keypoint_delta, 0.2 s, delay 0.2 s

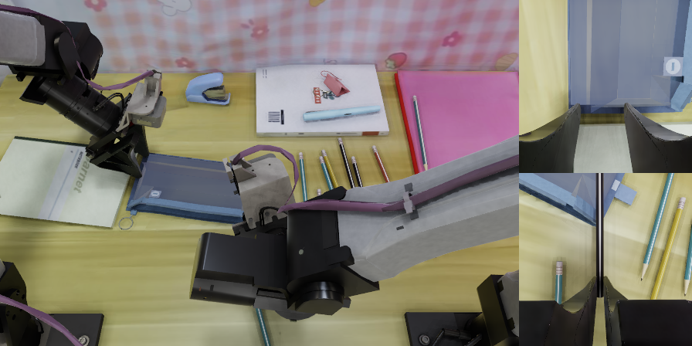R 24 541 255, -13 68 73, 94 -15 30, 6. L -197 566 426, 64 76 -8, -11 -2 -99, 42. Camera 590, 0 82 58, 100 0 0

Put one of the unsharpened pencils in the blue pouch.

R468512430464497484442493494 L497519488489502493487511483
